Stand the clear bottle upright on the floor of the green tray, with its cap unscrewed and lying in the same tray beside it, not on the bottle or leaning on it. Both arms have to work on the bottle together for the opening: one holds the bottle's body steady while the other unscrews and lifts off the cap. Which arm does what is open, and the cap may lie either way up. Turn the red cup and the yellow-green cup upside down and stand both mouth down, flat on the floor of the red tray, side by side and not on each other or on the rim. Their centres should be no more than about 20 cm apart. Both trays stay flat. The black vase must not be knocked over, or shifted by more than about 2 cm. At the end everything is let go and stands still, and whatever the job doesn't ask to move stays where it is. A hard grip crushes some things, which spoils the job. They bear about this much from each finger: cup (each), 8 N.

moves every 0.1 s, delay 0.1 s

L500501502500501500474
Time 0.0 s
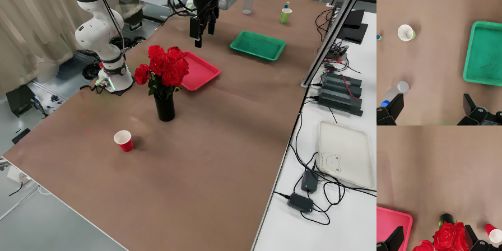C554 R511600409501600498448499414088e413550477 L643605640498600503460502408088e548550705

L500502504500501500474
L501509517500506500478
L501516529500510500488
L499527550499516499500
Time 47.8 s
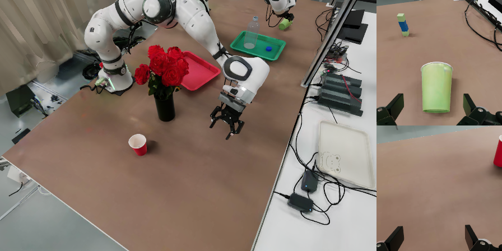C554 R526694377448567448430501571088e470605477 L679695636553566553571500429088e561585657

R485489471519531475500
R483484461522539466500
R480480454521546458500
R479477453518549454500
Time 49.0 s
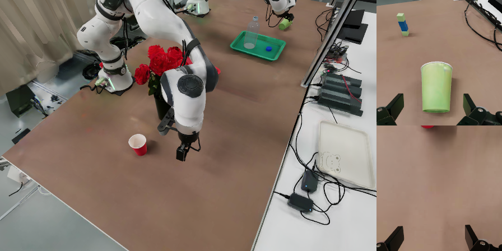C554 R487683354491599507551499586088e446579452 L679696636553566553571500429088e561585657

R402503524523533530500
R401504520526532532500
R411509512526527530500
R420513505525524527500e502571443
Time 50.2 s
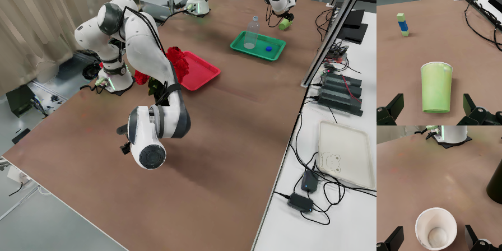C554 R440685370466570562587499549088e444599435 L679696636553566553571500429088e561585657

R504505491
R504504493
R503501495
R502499497
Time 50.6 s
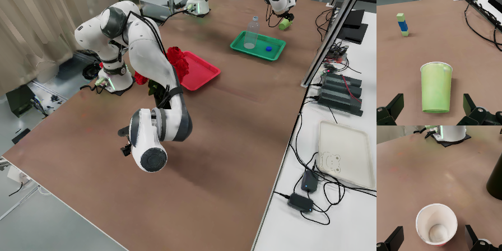C554 R440687368464570562587500549088e444602434 L679695636553566553571500429088e561585657

R501497498
R500497500
R500498501
hold
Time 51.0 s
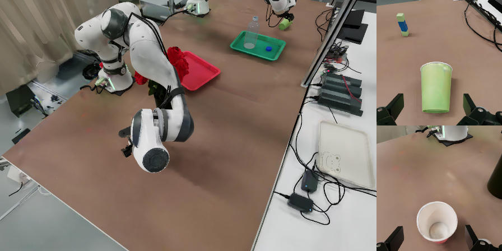C554 R441686367464570561586500551088e445603434 L679695636553566553571500429088e561585657

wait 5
R500499502
R501499502
R501499502
hold
hold
hold
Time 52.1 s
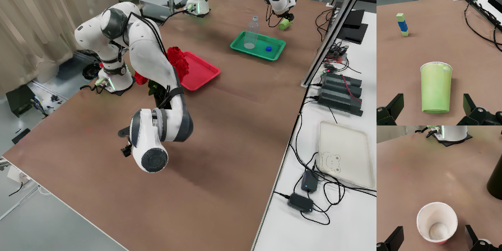C554 R441686368465570562587500550088e444603434 L679696636553566553570500429088e561585657

hold
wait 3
R498502501
R497504503
R491509512
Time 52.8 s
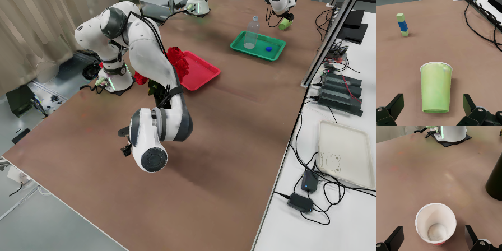C554 R441686369465570563587499550088e445602434 L679696636553566553570500429088e561585657

R487514519
R484518527e523488531
R481518531e526488536
R484513525498498501500
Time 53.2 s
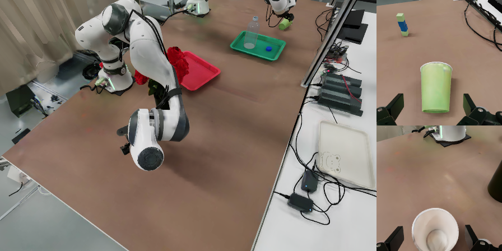C554 R438690374466569563587498549088e447600437 L679696636553566553570500429088e561585657

R488509517497499501500
R492503508497499500500
R495499501497499499500
R497497497497499499500
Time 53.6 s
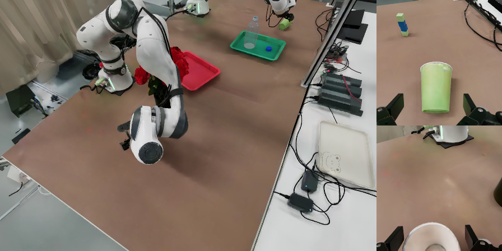C554 R435694380464568563587500550088e452599443 L679696636553566553570500429088e561585657

R498496495497499499500
R499496494497499499500
R499496494497499499500
R500497495
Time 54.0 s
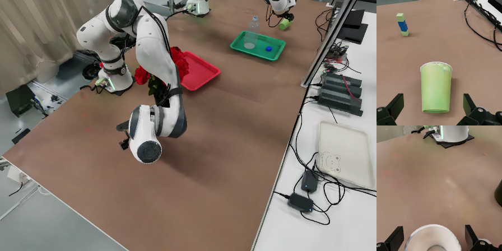C554 R434694380464569563587500550088e452598444 L679696636553566553570500429088e561585657

R500498497
hold
hold
hold
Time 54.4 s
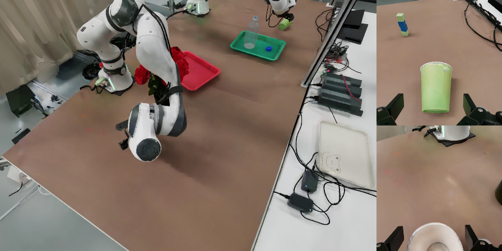C554 R434693379464570561587500550088e452597445 L679696636553566553570500429088e561585657

hold
hold
R500501500500500500483
R500501500500500500483
R500501500500500500487
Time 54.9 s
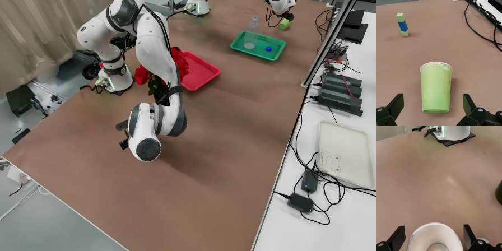C554 R434693379464570561587500550074e452597445 L679696636553566553570500429088e561585657

hold
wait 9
R500503500
R500506500
R500510500e506512501
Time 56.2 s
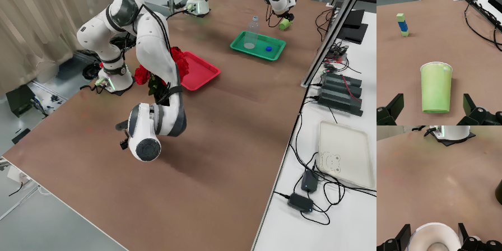C554 R434693379465571561587500550071e452598445 L679696636553566553571500429088e561585657

R500513500e508515501
R498512499
R497510498
R498508499
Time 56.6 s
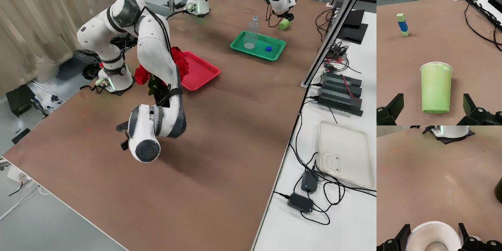C554 R435695379466571561587499550072e453599445 L679696636553566553571500429088e561585657

R499508499
R499508499
R499508499
R499507499
R499507499
R499507499
R499507499
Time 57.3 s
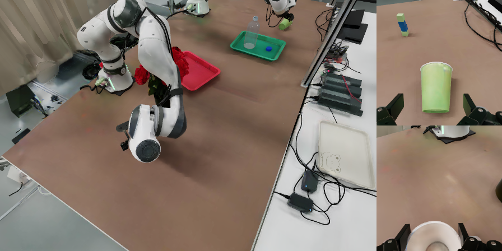C554 R434695379465571561587500550072e454599445 L679696636553566553571500429088e561585657

R499507499
R499507499
R499504499
R499500499
R500489499
R500478499
R508472500499497500500
R515469501498494499500e508490518
R536472502495487496500e512485530
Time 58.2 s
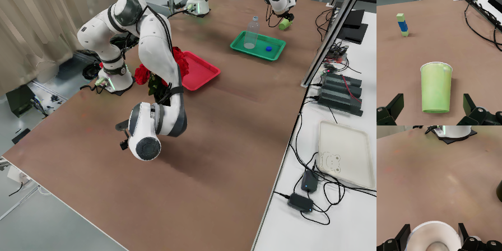C554 R435692378464573558585501552072e455598448 L679696636553566553571500429088e561585657

R553476503492481493500
R571481498489475490500
R581484494488471488500
R585484488488470485500
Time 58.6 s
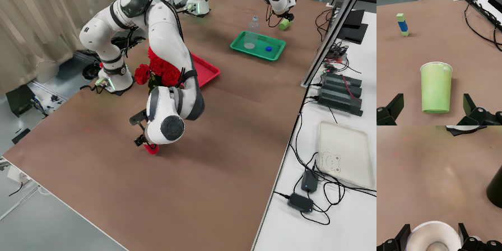C554 R454687376458581541571501571072e459596458 L679696636553566553571500429088e561585657

R586484483489469484500
R586483479491469482500
R587484478493469481500
R585484485495469480500
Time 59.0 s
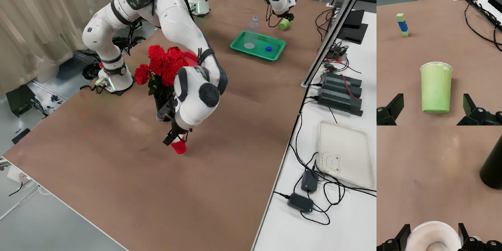C554 R481684371462591516543502590072e462593467 L679696636553566553571500429088e561585657

R583484491497468480500
R579484506498468480500
R576484518500467480500
R569484536502466480500e483464520
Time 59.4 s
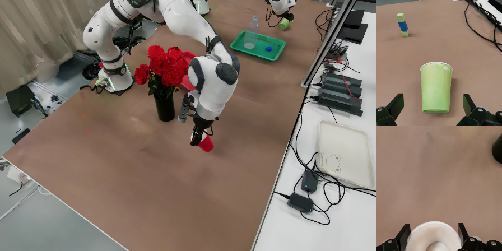C554 R506682368478598500511502599072e461589470 L679696636553566553571500429088e561585657

R562484550504465479500e478457523
R552485568506464479500
R544484582508464479500
R537484596511463480500
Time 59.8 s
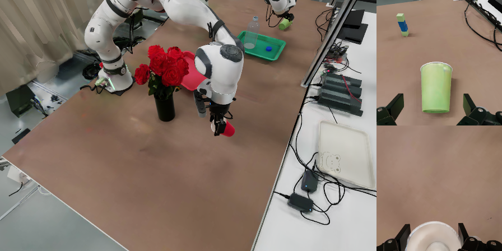C554 R526679382498600497475502597072e458581478 L679696636553566553571500429088e561585657

R532484605512462480500
R529486610514462481500
R527488611515462482500
R527502607516463483500
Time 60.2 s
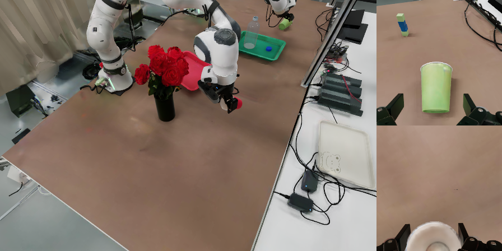C554 R538677409513599509444500583072e451571484 L679696636553566553571500429088e561585657

R528515600517463484500
R527531583515466487500
R526542568514470490500
R520551543511478493500e526529482
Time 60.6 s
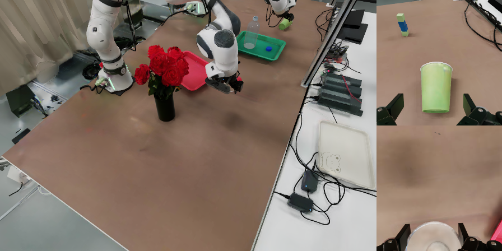C554 R548683440521593531418500557072e449569486 L679696636553566553571500429088e561585657

R517556525508484496500e529535480
R513553507505491498500
R511549497503495499500
R510538494502497499500
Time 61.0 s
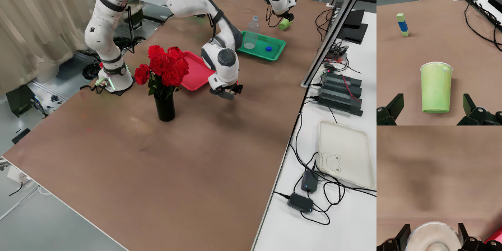C554 R550700451519589541410499543072e455576483 L679696636553566553571500429088e561585657

R510530494
R510519495
R510513495
R509506496
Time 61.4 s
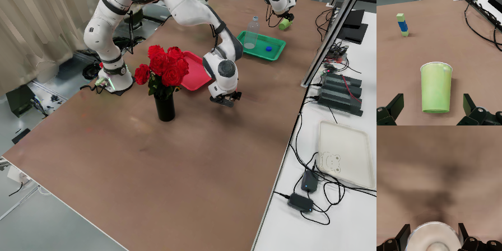C554 R550710450518589542409499542072e459582481 L679696636553566553571500429088e561585657

R508502496
R507500496501500499517
R507500496501500499517
R506500496501500499513
